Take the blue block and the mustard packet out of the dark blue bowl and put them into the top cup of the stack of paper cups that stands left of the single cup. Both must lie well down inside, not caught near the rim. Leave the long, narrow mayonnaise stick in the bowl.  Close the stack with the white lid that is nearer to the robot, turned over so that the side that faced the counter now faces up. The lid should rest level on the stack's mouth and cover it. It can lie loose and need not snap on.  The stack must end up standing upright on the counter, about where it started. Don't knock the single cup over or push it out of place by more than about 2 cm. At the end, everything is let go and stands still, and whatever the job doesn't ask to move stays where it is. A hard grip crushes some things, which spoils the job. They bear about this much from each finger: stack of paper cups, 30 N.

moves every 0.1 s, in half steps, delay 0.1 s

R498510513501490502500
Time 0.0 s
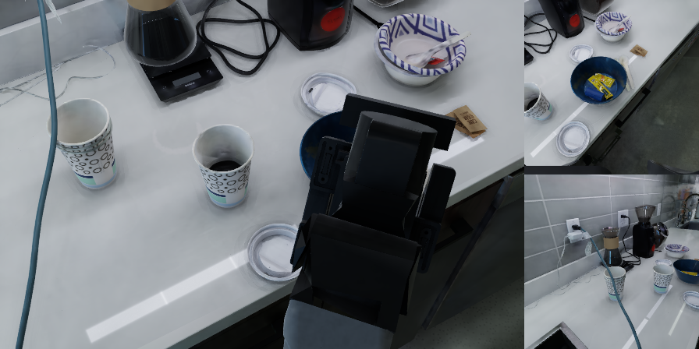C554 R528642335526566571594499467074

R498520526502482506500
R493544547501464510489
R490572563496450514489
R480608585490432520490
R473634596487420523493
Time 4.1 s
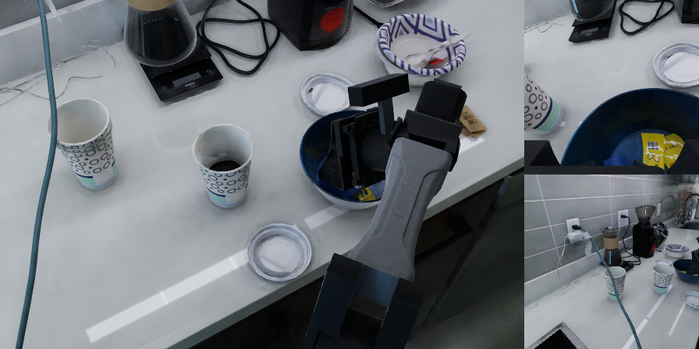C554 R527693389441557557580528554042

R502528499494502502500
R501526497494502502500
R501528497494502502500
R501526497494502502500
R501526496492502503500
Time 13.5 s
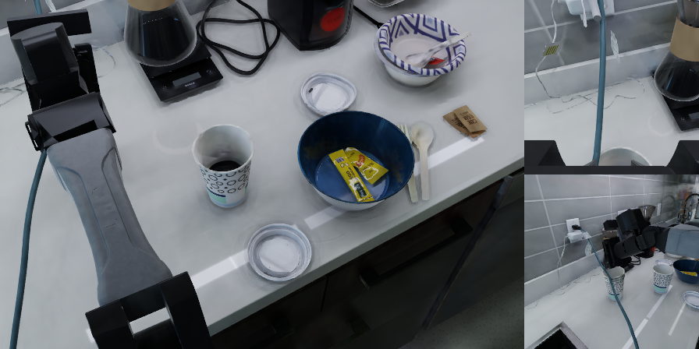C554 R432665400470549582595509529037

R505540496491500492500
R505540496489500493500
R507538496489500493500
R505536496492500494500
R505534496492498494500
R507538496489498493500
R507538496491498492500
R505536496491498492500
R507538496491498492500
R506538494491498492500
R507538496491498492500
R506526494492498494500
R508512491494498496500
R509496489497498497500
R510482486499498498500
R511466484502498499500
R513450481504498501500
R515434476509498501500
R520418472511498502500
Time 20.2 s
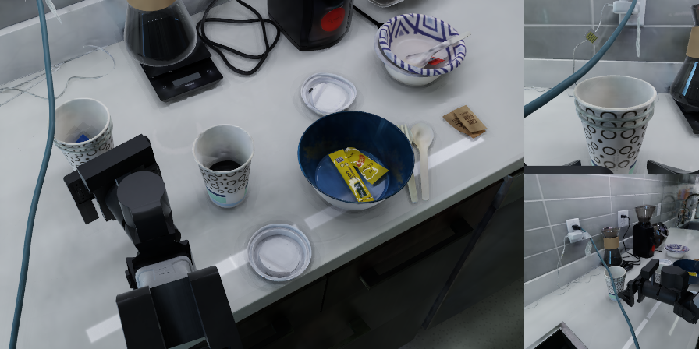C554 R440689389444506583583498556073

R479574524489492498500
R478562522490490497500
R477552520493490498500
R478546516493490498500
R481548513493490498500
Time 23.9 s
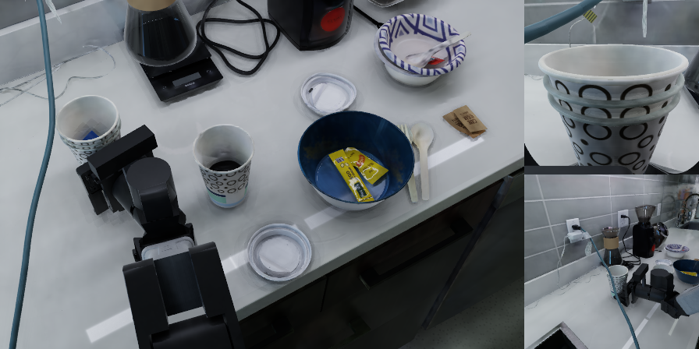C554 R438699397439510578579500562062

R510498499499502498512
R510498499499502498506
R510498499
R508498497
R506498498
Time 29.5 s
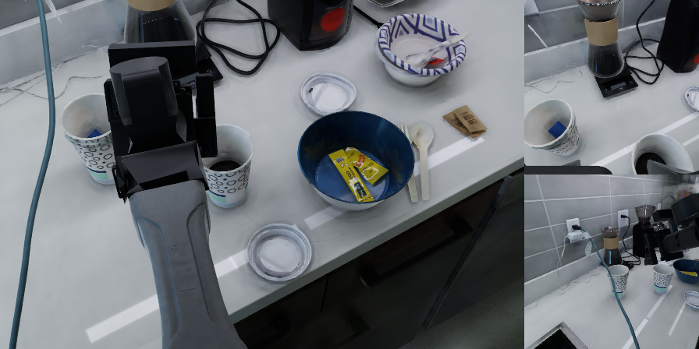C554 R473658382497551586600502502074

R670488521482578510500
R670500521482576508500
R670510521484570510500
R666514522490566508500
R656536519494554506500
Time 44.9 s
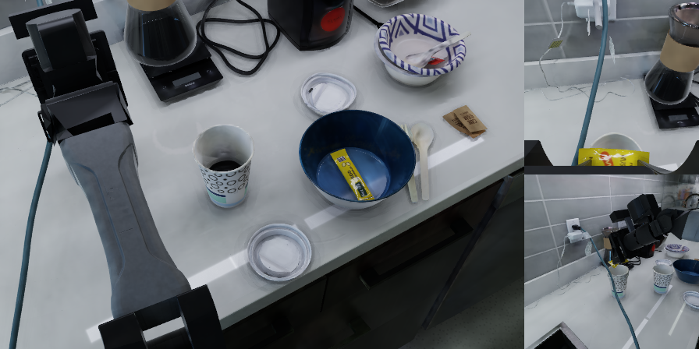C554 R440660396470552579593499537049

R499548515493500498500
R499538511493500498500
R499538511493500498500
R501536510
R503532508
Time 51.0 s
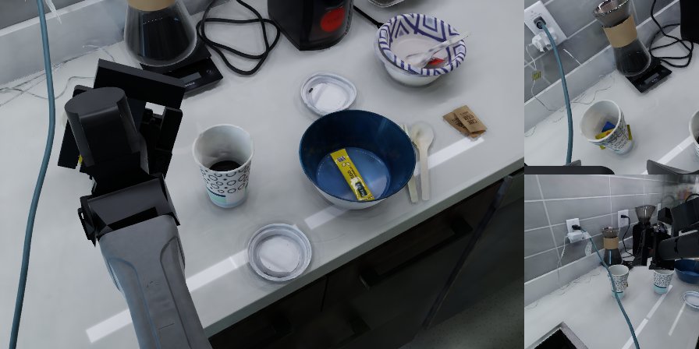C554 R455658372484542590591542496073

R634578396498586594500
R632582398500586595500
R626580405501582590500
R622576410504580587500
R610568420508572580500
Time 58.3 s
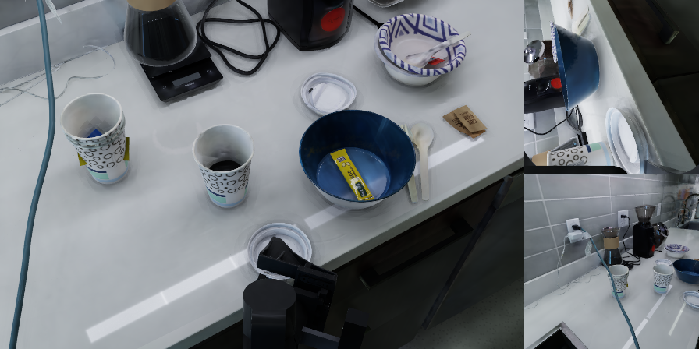C554 R504693352530544585486590459066

R501500504500500500495
R501500504500500500495
R501500504500500500495
R501504502500500500495
R501504502498500501495
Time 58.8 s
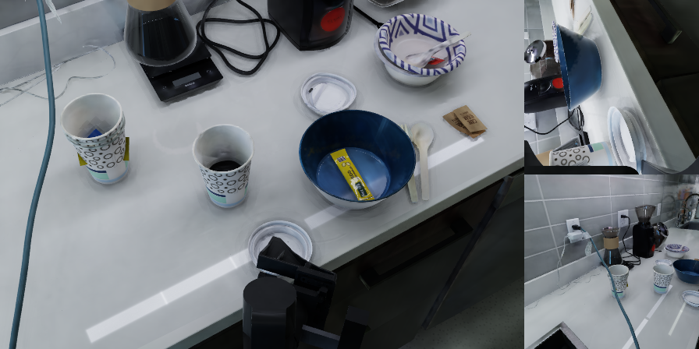C554 R504692352530543585486590459057

R501506502497500499495
R501506502497500499495
R501510502497500499495
R500510500497500499495
R501506502498500501495
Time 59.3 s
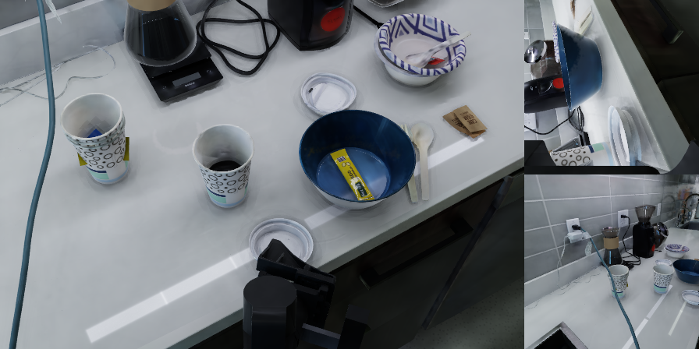C554 R504692353530543585486590459045

R501500502500500500495
R501500502500500500495
R501500502500500500495
R501500504500500500495
R501500504500500500495
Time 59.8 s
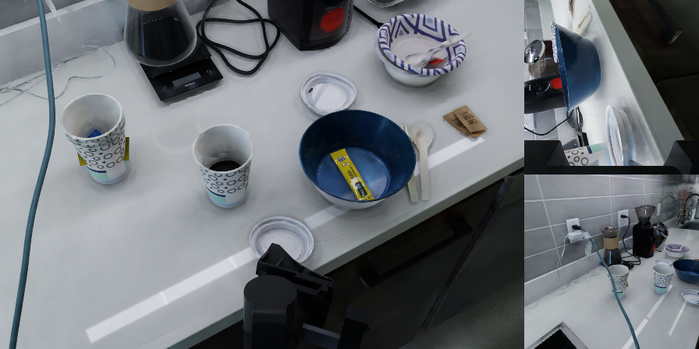C554 R505692353530544585486590459032

R501500502500500500495
R501498502500500500495
R501500502500500500495
R501500502500500500495
R501502502500500500495
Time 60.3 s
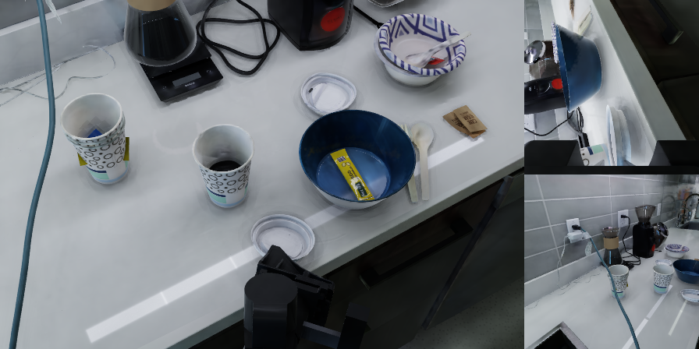C554 R505692354530544585486590459019

R501500502500500500495
R501500502500500500495
R500498500500500500495
R500500500500500500495
R500500500500500500495
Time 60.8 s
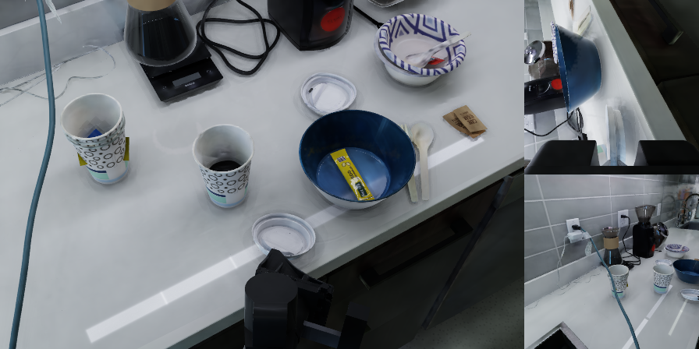C554 R505692354530544585486590459006

R500500500500500500495
R497484497500500500495
R493466492500500500495
R492438488499494492509
R489414485501490483500
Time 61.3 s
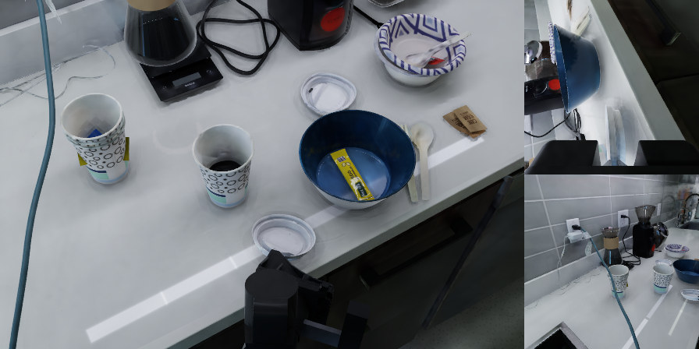C554 R505692353530547583486588455006

R485380486501482466500
R482362483500476456500
R470348472498468446500
R456342464500462439500
R442344465503458429500
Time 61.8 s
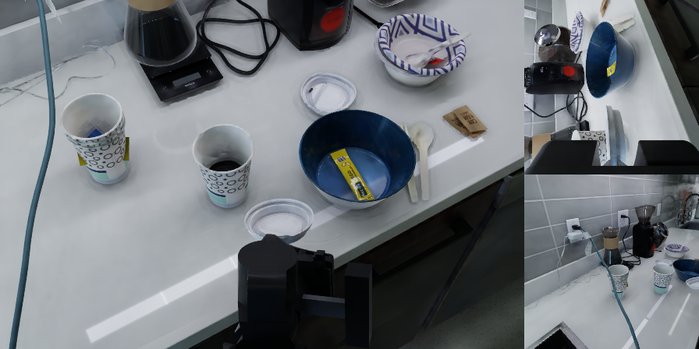C554 R502670348528546584511585449006

R435352469505456422500
R429388495510458404500
R428422518515462387500
R432464538516468372500
R443498549515474362500
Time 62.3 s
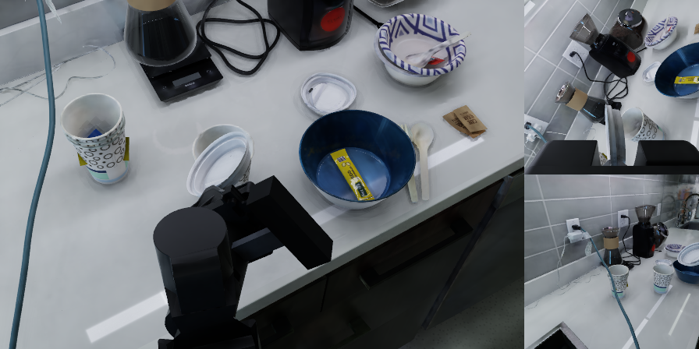C554 R484642349517521596567569472006

R453520554516478353500
R456542551514482348500
R452568552511482344500
R446578554512480342500
R441570556514476341500
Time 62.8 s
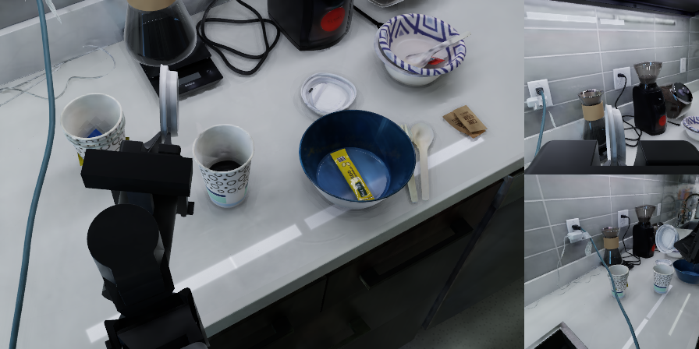C554 R472637363506486599600500494006

R431562557518472342500
R422552558520468347500
R417540562524466353500
R416516562529464368500
R421494560536464382500
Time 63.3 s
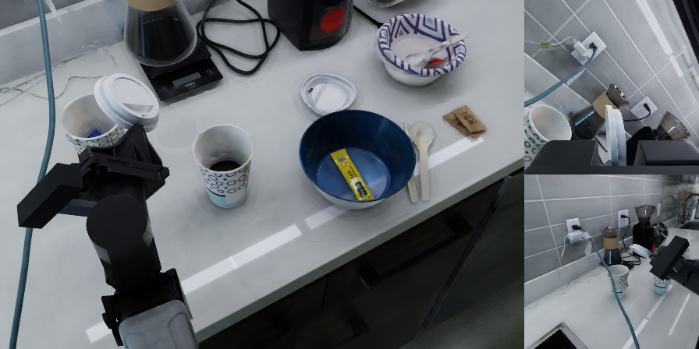C554 R460650377472487595560420506006

R429494552532468401500
R433508546526472415500
R448530534517478439500
R462544525511484458500
R478548516504490475500
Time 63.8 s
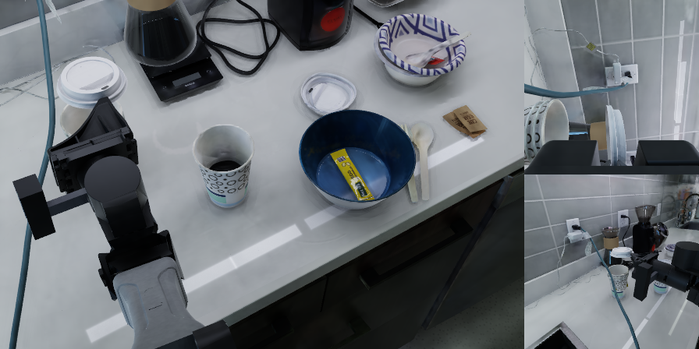C554 R449652388450494587509400499006

R484540510502494487500
R491522505502496493500
R494514502
R496512501
R496512501
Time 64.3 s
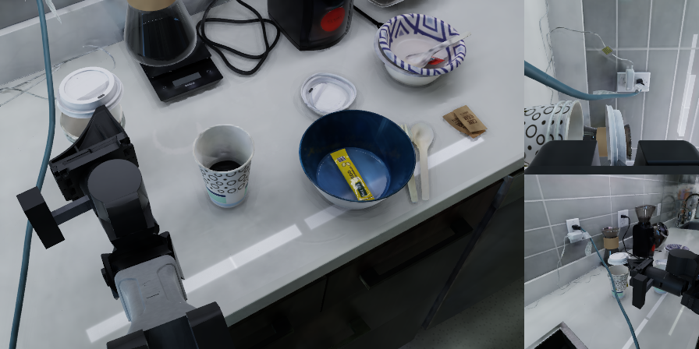C554 R447657389448497585501400497006

R496512501
R496512501
R497510499
R497506499
hold
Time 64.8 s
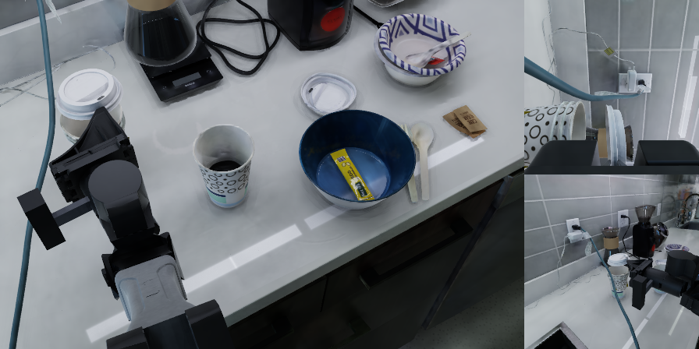C554 R447658390447498585501400497006

R499504498
R500504500
R500504500
R500504500
R500504500
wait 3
R499512498
R497522499495498497500
R493532498492496496500
R491540499492494496500
R491540499492496496500
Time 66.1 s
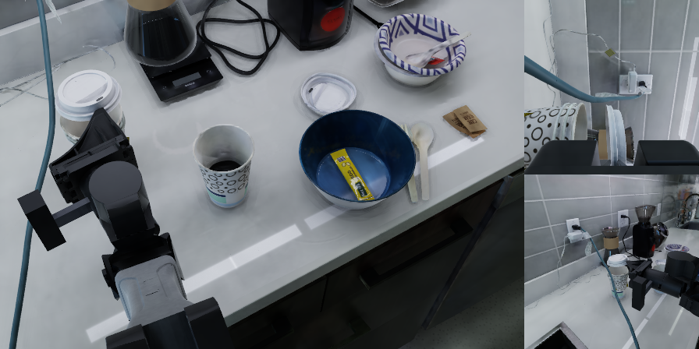C554 R446659390446498584500400498006

R493538498492496496500
R497526497493498498500
R497520497495498497500
R499518496
R499518496
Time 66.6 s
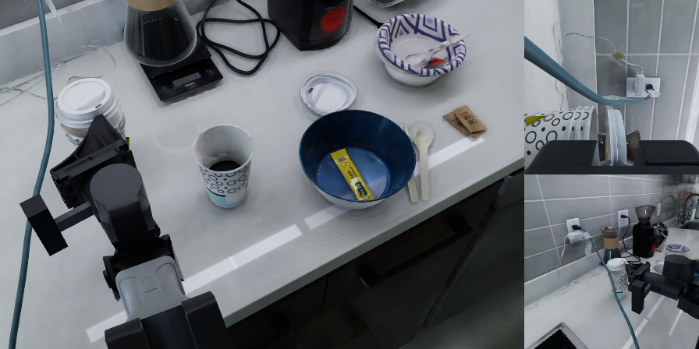C554 R445663390445500583499400500006

R499516496
R499516496
R501516496495500497514
R501516496495500497506
R501514496
R499508498
R499504498
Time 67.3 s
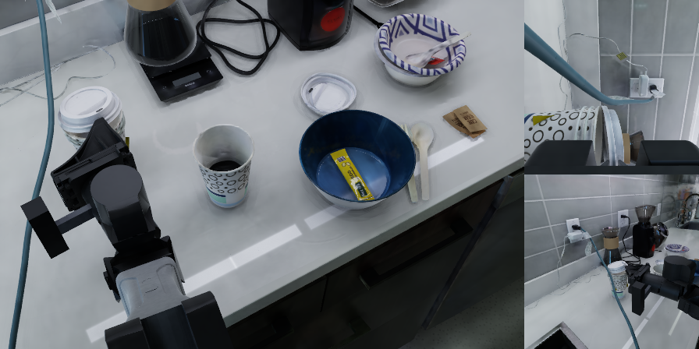C554 R445664390445502583498400501011

hold
hold
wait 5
R501498497503500501500
R503498495
R502496493505500503500
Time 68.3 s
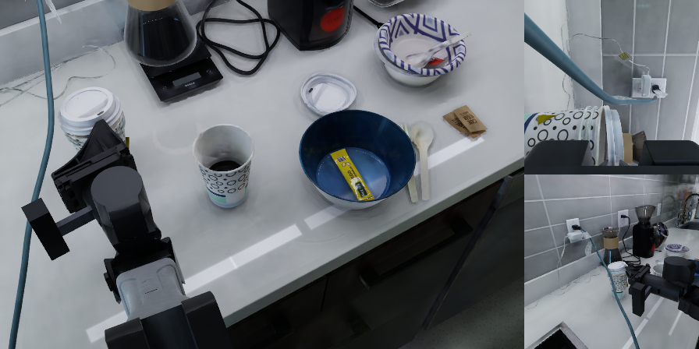C554 R445665390445503583498400502012

R503492490508500504500
R503490490510500505500
R505492490508500504500
R504494492508500504500
R503494490508500504500
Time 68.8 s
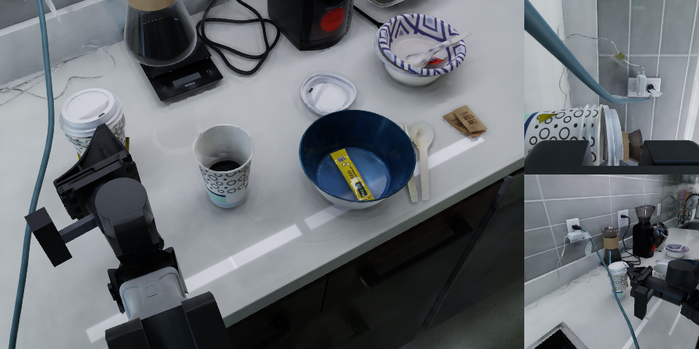C554 R446665388445498583500400498012

R504492488508500504500
R506496487508500504500
R514486478503500501500
R520472472497500499500
R534450457493500498509
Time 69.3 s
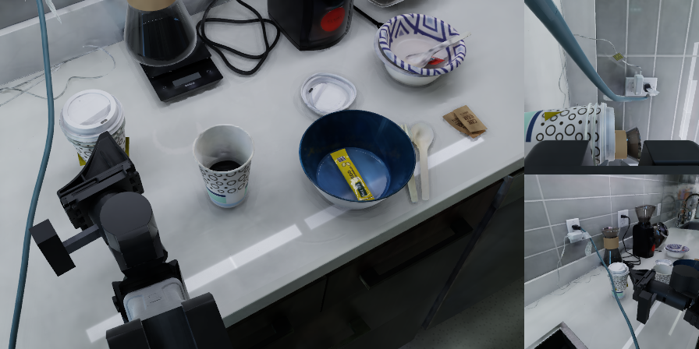C554 R447668385444498583500400498012

R547410444498500501509
R550390443508500504518
R545398447510500505512
R531432460508498504512
R522460471
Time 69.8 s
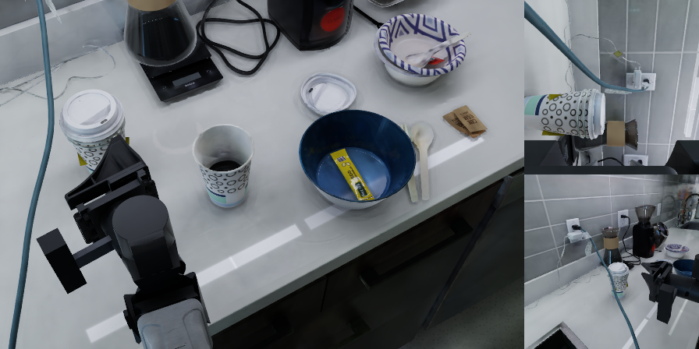C554 R455659375445504583498400503036

R513472483
R509474490
R508470493
R508468493507500502500
R508468493505500503500
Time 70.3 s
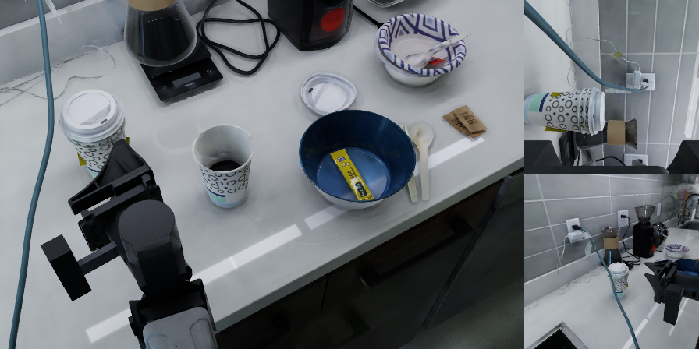C554 R456659373444505583497400505041

R508466493507500502500
R507468496507500502500
R503480497
R500492500
R500496500
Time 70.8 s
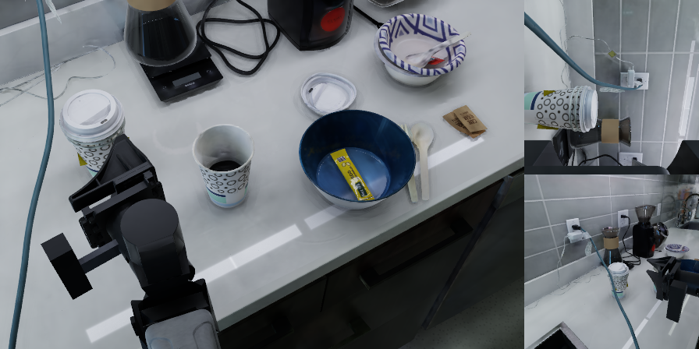C554 R457655372444503583498400502041

hold
hold
hold
hold
hold
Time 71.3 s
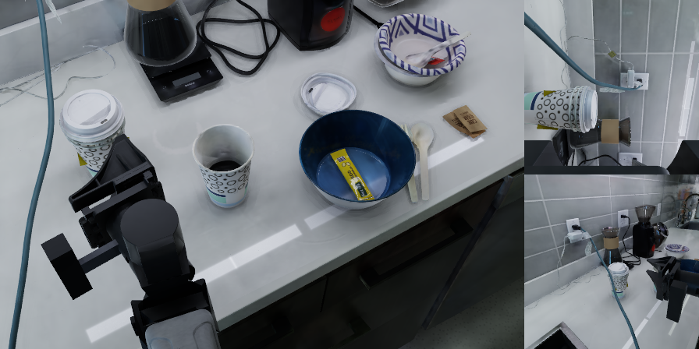C554 R457655372444503583498400502041

hold
hold
hold
hold
hold
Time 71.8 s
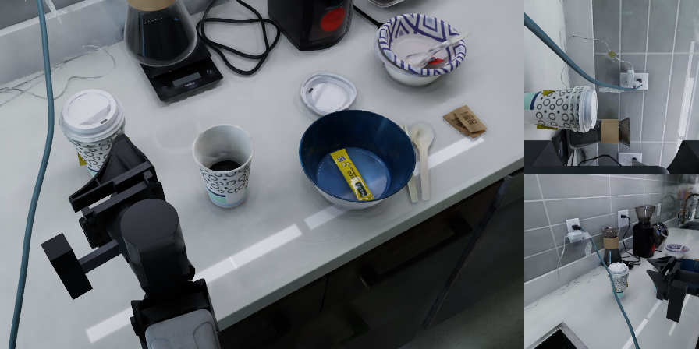C554 R457655372444503583498400502041

hold
hold
hold
hold
hold
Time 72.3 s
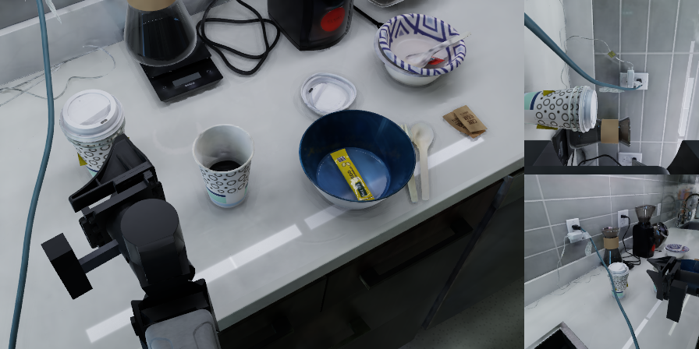C554 R457655372444503583498400502041

done
